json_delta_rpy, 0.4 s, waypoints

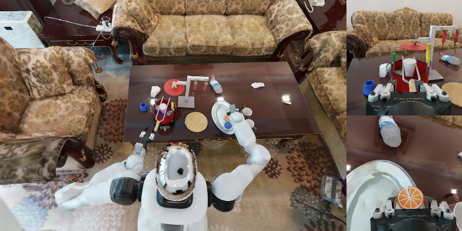R 732 -453 73, 69 -16 -71, 13 -93 33, 57. L 432 186 259, 94 -17 -31, -18 -98 0, 39. Camera -91 8 1405, 48 2 -87, 6 -100 1

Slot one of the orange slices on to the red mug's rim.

{"right": {"position": {"x": -20.4, "y": -50.0, "z": 42.4}, "rotation": {"roll": -25.4, "pitch": 12.8, "yaw": 22.2}, "grip": 0.16}, "left": {"position": {"x": -0.1, "y": -0.1, "z": -0.2}, "rotation": {"roll": 0.0, "pitch": -0.1, "yaw": 0.1}, "grip": 0.39}}
